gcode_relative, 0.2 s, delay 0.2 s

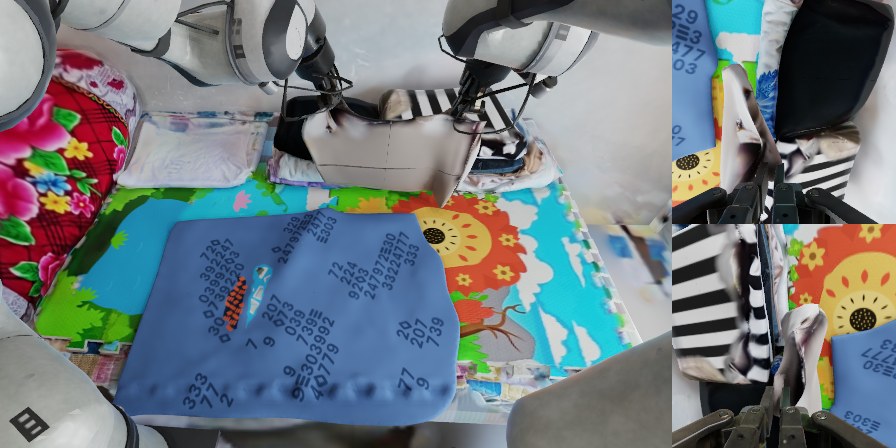R 600 -220 312, 34 17 -93, -94 7 -33, 9. L 619 17 313, 44 -30 -84, 90 17 41, 10. Camera -141 -28 772, 68 4 -74, 6 -100 1

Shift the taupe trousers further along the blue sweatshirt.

T1 G91 G1 X0.0 Y0.0 Z0.0 A0.0 B0.0 C-0.3 S0.3
T2 G91 G1 X0.4 Y-0.3 Z0.4 A0.0 B0.0 C0.0 S0.0
